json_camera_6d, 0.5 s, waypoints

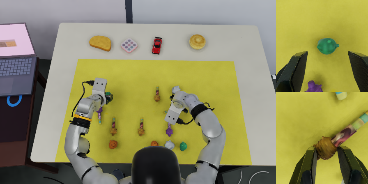R 181 75 1022, 9 30 95, -88 -43 22, 27. L -147 14 1001, 15 -19 97, 98 17 -12, 53. Camera 972, 0 -43 -90
{"right": {"position": [0.181, 0.075, 1.022], "rotation": [-0.471, 0.854, -0.222, -0.877, -0.428, 0.217], "gripper": 0.027}, "left": {"position": [-0.147, 0.014, 1.001], "rotation": [0.139, -0.968, -0.209, 0.980, 0.165, -0.115], "gripper": 0.053}}

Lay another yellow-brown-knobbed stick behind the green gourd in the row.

{"right": {"position": [0.182, 0.071, 0.996], "rotation": [-0.702, 0.690, -0.173, -0.702, -0.631, 0.330], "gripper": 0.000}, "left": {"position": [-0.147, 0.013, 1.001], "rotation": [0.139, -0.968, -0.211, 0.979, 0.166, -0.115], "gripper": 0.054}}
